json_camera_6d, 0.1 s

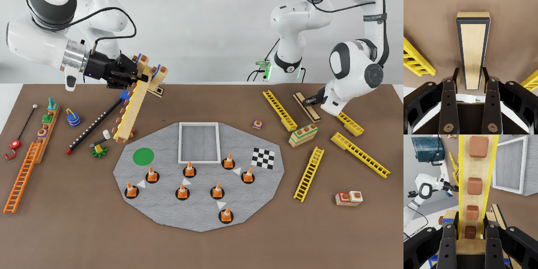R -179 -160 866, 85 25 46, -52 42 75, 33. L 439 -128 1178, -19 13 97, -94 26 -22, 37. Camera 890, 3 -59 -81
{"right": {"position": [-0.179, -0.160, 0.866], "rotation": [0.005, 0.875, -0.484, -0.520, 0.415, 0.746], "gripper": 0.033}, "left": {"position": [0.439, -0.128, 1.178], "rotation": [0.283, 0.956, -0.073, -0.939, 0.261, -0.222], "gripper": 0.037}}

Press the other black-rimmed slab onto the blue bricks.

{"right": {"position": [-0.179, -0.160, 0.866], "rotation": [0.006, 0.875, -0.484, -0.520, 0.416, 0.746], "gripper": 0.000}, "left": {"position": [0.438, -0.121, 1.181], "rotation": [0.289, 0.955, -0.063, -0.937, 0.268, -0.225], "gripper": 0.033}}
